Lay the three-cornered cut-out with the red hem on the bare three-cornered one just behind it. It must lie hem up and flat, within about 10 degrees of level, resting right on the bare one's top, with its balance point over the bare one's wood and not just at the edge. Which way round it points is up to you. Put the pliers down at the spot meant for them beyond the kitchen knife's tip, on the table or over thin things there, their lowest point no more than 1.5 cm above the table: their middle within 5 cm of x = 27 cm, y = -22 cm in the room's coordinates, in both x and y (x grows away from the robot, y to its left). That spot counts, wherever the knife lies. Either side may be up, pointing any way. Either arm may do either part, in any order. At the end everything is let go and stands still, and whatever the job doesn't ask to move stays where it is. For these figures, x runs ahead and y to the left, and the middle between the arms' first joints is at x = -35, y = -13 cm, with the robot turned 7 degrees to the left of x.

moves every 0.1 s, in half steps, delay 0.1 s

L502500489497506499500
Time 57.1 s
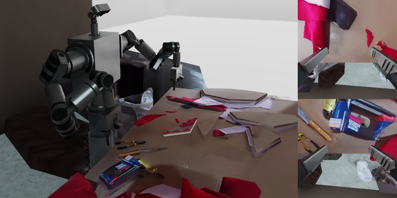C520 R455677598504600501464502407078e407635567 L547678799500600501464501407078e522633849

L502502476495514498500
L507502449487528494500e510478505
L512502428481538490500e512476504
L515504420479542489500
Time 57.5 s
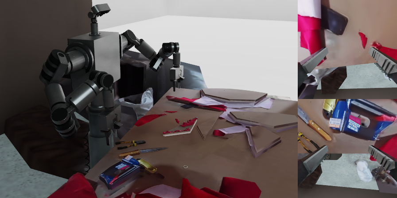C520 R455677598504600501464502407078e406635567 L549678789504600492448495415078e523632848

L513508414478544491500
L513510412479544490500
L513512412479544489500
L513516412477544489500
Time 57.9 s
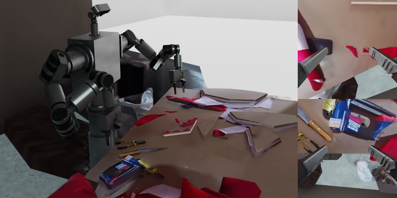C520 R455677598504600501464502407078e406635567 L552680773507597476425489435078e523632845

L511518413478544491500
L511520413478544491500
L511524413477544489500
L511528413479544489500
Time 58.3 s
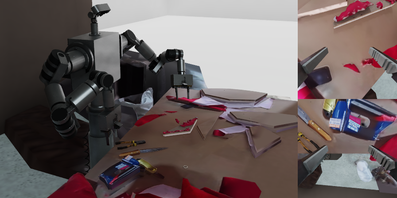C520 R455677598504600501464502407078e406635567 L557684753503590456405489470078e523636837

L510528411479544490500
L511530413478542491500
L510532411478542491500
L507530421480538492500
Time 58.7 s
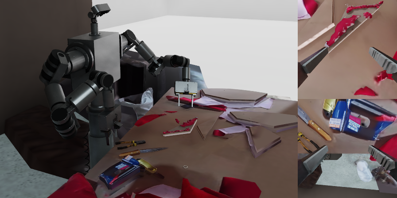C520 R455677598504600501464502407078e406635567 L559692735493582444400494504078e524637826

L505526428480534492500
L504520452488524496500
L499510468493514498500
L498502484497506499500
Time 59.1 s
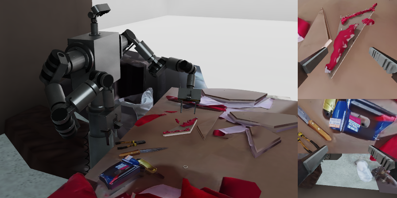C520 R455677598504600501464502407078e406635567 L561696725486577438402500522078e524636815

L495500493
L497500499
hold
L496502499
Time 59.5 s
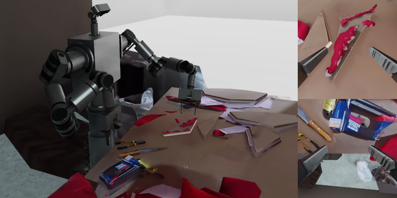C520 R455677598504600501464502407078e406635567 L561696724486577437402500522078e525635814

L495502498
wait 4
L505510496500498500500
L511520494500494500500
L515532488498490501500
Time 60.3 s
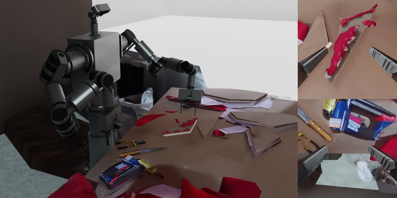C520 R455677598504600501464502407078e406635567 L561697723486577437402500521078e524635813

L518540485498488501500
L513532489500492500500
L508520493500494500500
L503508497
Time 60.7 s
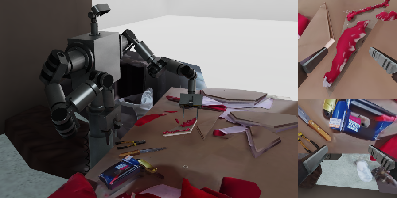C520 R455677598504600501464502407078e406635567 L564704721490576436401500515078e523636809

hold
hold
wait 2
L502504499
L502508499
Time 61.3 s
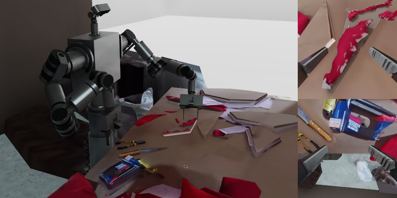C520 R455677598504600501464502407078e406635567 L565705721491576436401500514078e523637808

L500514500
L500518500
L500520500
L500518500
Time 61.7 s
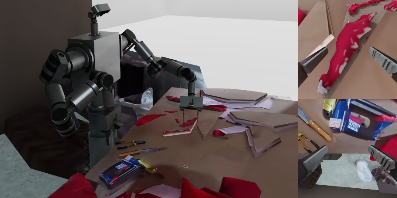C520 R455677598504600501464502407078e406635567 L565708721491577436401500514078e522637807

L490512508502504499500
L480506516502508499500
L473504520500510500500
L470504524500510500500
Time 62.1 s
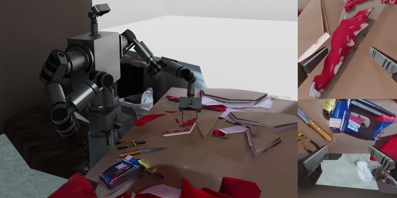C520 R455677598504600501464502407078e406635567 L562710723489576437402501518078e522639810

L473502525500510500500
L475502524500510500500
L480502516500506500500
L487502511500504500500
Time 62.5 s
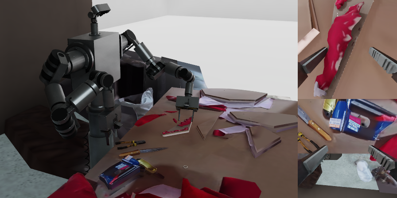C520 R455677598504600501464502407078e406635567 L557710727485576437403501524078e521642815

L494500507
hold
hold
hold
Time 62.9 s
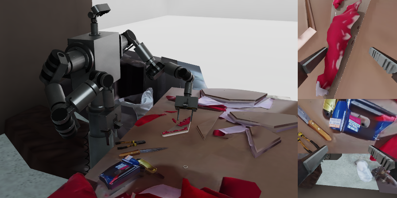C520 R455677598504600501464502407078e406635567 L556710728484576438403501525078e520642816

L503496497
L505492492
L504492475
L500492460500502500500
L497494456
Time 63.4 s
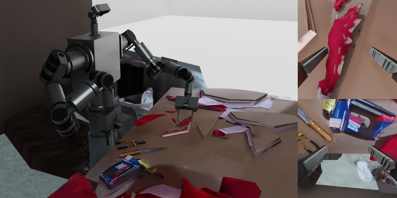C520 R455677598504600501464502407078e406635567 L556709724483577438403500526078e521641812

L495496457
L491500463
L488500468
L492502479
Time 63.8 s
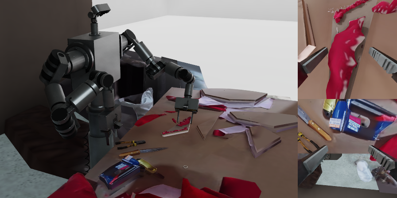C520 R455677598504600501464502407078e406635567 L554709716483576438404500526078e521639805

L495500487
L497500492
hold
hold
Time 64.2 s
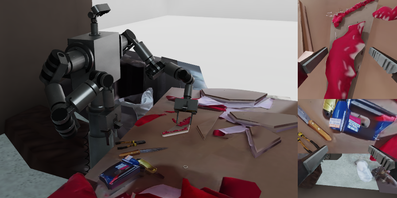C520 R455677598504600501464502407078e406635567 L553709715483576438404500526078e521638803

hold
L500500500
L502504499
L502506499e502492489
hold
L502504499
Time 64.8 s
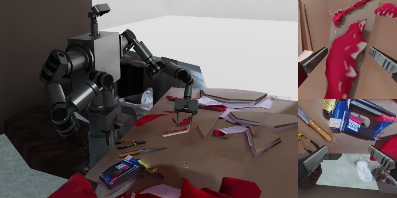C520 R455677598504600501464502407078e406635567 L554710715483577438404500526078e521638803

L502506499
hold
L500504500
L502504499
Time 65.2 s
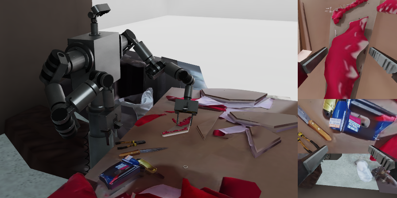C520 R455677598504600501464502407078e406635567 L554711715483577438404500527078e521637802

L502504499e502488489
hold
L500504500
L500506500e500492487
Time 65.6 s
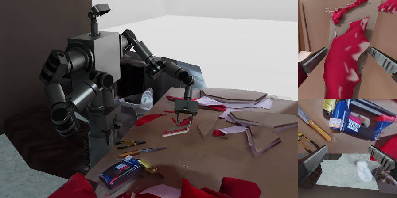C520 R455677598504600501464502407078e406635567 L554712715483577438404500527078e521636801

L502504499e500492487
L502504499e500492487
L500504500
L500500500
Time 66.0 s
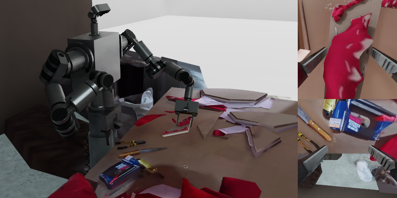C520 R455677598504600501464502407078e406635567 L555713714483576438404500526078e521636800

L500500500
hold
hold
L500500500500500500460
L500500500500500500460
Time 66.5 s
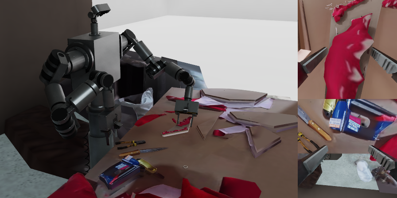C520 R455677598504600501464502407078e406635567 L555713714483576438403500526067e521636800

L500500500500500500460
L500500500500500500460
L500500500500500500460
L500492500
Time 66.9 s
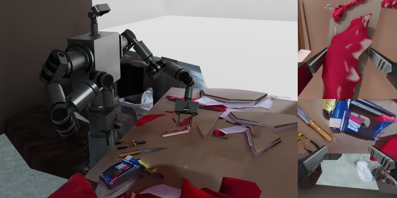C520 R455677598504600501464502407078e406635567 L555713714483576438403500526067e521636801

L500486500
L500470500
L500456500
L510456503500496500490
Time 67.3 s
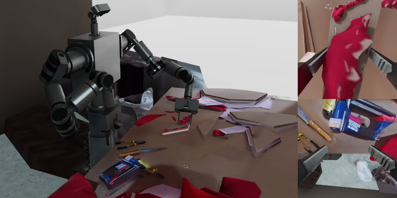C520 R455677598504600501464502407078e406635567 L554707714483577438403500526067e522636803

L520456503500492500490
L543472506500480500490
L558486507500466500490
L567496508499462498490
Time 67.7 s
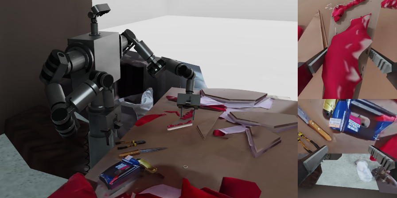C520 R455677598504600501464502407078e406635567 L561701715490576436401499514067e524635807

L569500509499462498490
L569500509502462499490
L570500506502462499490
L562504505499466498490
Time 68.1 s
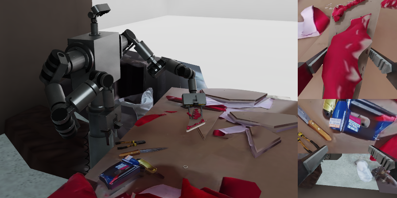C520 R455677598504600501464502407078e406635567 L575701717509577437401499485067e524636809

L553506504499468498490
L531520504500482500490
L513532500
L503526497
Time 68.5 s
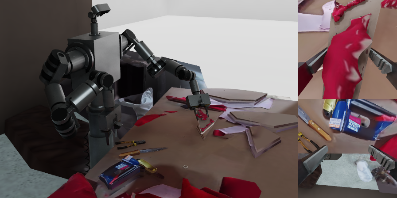C520 R455677598504600501464502407078e406635567 L584704718520577440405500468067e523636807

L501514496
L499508498
L500504500
hold
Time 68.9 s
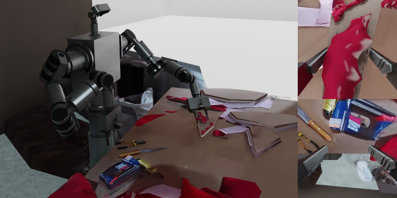C520 R455677598504600501464502407078e406635567 L585708718520577440405500468067e522636804

hold
hold
hold
L500500500499500498514
L499500498500500500512
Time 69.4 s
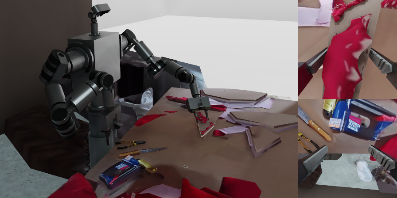C520 R455677598504600501464502407078e406635567 L585708718520577439405500468069e522636804

L500500500500500500508
hold
hold
hold
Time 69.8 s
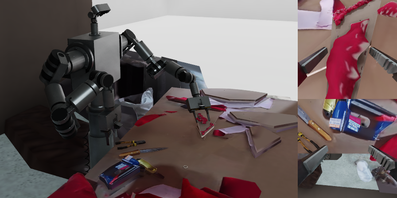C520 R455677598504600501464502407078e406635567 L585707717521576439405500468079e523636805

L499492503
L498482505
L497464514
L494450524
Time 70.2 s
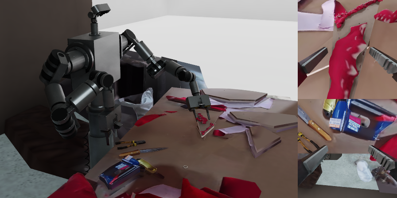C520 R455677598504600501464502407078e406635567 L584702718521576438405500468079e523636809

L488438538
L484434550
L490452542
L493470528
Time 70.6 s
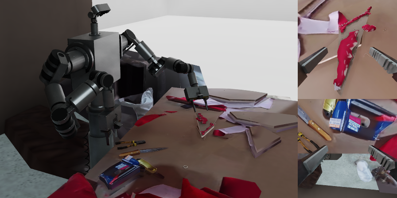C520 R455677598504600501464502407078e406635567 L582690725521576438405500468079e525636819

L497488514
L499498504
hold
hold
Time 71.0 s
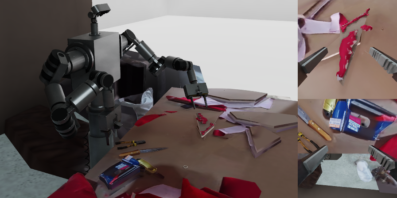C520 R455677598504600501464502407078e407635567 L581688728521576439405500468079e525636823

R506500515499494498500
R512500532499490496500
R522504566500480494500
R530508593499470492500e557492522
R534518605498466490500e563496532
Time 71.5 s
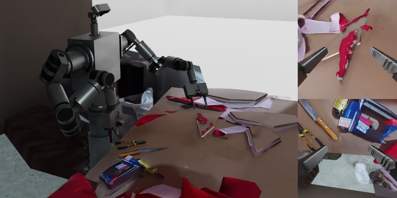C520 R459679611508600501478503403078e414636572 L581688728521576439405500468079e525636823

R535524607498466490500
R535534608498466484500
R535542607499466475500
R533552603500468472500
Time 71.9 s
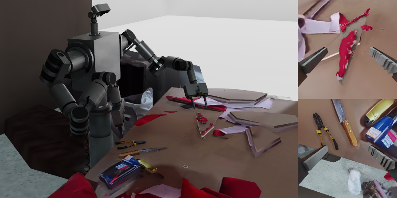C520 R467684630518598502500502400078e423640580 L581688728521576439405500468079e525636823

R533556601502472471500e477574566
R526554588501476474500
R523552575501478478500
R516536550501484485500
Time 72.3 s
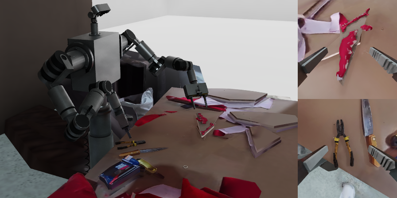C520 R474697651538592509523500403078e419653592 L581688728521576439405500468079e525636823

R509522531501490491500e478526521
R505510513e485520516
R499504504
hold
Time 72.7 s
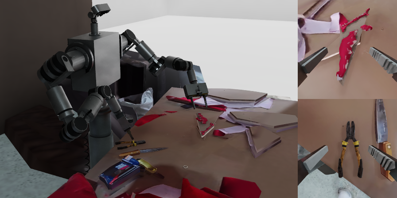C520 R474700656540591511528500404078e416657595 L581688728521576439405500468079e525636823

hold
hold
R502504499502500493492
R506508498502500489492
R508516497505502483500
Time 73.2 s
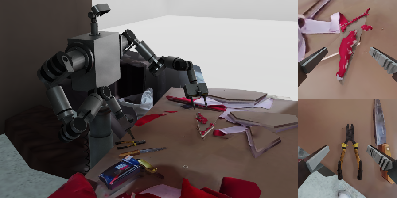C520 R476700655545589512528499404071e412658594 L581688728521576439405500468079e525636823

R512520498506502476500e424524491
R511524496507500474500e412524492
R509524497507500474500
R507526495505500483500
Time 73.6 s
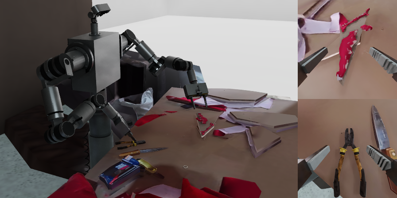C520 R478704655559579516527500404071e400661592 L581688728521576439405500468079e525636823

R504528499502500493500
R502520499
R500512500e482508509
R500506500e484508510
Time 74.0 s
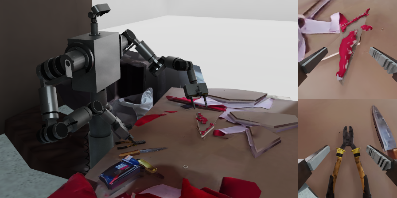C520 R479709655563576517527499404071e394662591 L581688728521576439405500468079e525636823

hold
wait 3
R500502500
R500504500
R500504500
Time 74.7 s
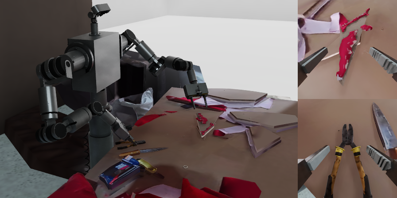C520 R479709655563576517527499404071e392663593 L581688728521576439405500468079e525636823

R500504500
R500506500e486506507
R498506501e484506510
R498506501
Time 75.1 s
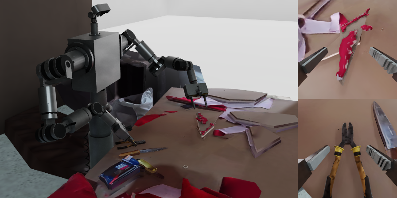C520 R479710655563576517527499404071e391663593 L581688728521576439405500468079e525636823

R500504500
R500504500
R500506500
R500506500
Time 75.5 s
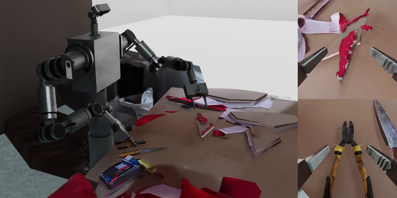C520 R479711655563576517527499404071e390664594 L581688728521576439405500468079e525636823

R500504500
Re486506509
R500504500e484506510
R498506501
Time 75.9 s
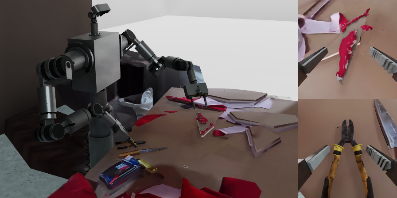C520 R479712655563576517527499404070e389664595 L581688728521576439405500468079e525636823

R500500500
R500500500
hold
R500498500
R497498499
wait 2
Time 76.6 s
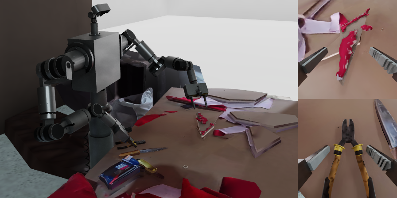C520 R479712655563576517527500404070e388665595 L581688728521576439405500468079e525636823

hold
hold
R500498500500500500460
R500500500500500500460
R502500499500500500460
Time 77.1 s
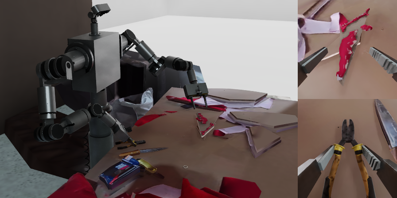C520 R479712655563576517527500404051e388665595 L581688728521576439405500468079e525636823

R500500500500500500460
R500500500500500500460
R504490499
R508480497
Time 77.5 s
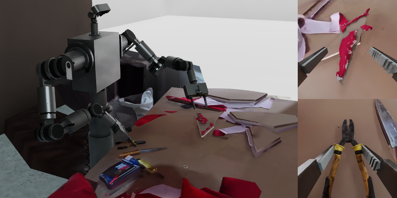C520 R478712655562576517527500404051e389664595 L581688728521576439405500468079e525636823

R514464497
R522446496
R543444491
R561450486
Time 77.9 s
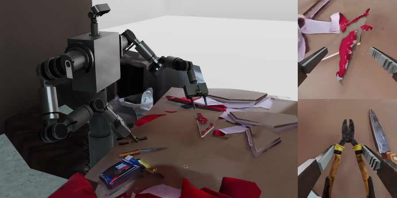C520 R483703653562576517527500404051e396663595 L581688728521576439405500468079e525636823

R588470478e565488504
R606488474e568484505
R611494477
R613494476
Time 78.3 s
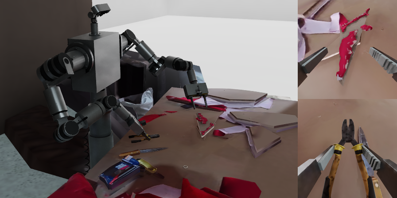C520 R501700648562577517527499404051e408660595 L581688728521576439405500468079e525636823

R612496474
R612494474
R611494477
R611494477
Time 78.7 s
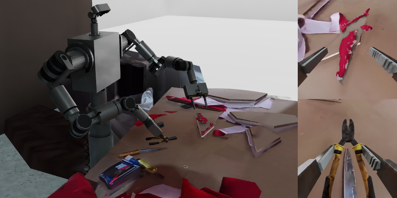C520 R527700642562577517527499404051e426651597 L581688728521576439405500468079e525636823

R612498474e579434513
R611500477e581428524
R580514481
R547530495
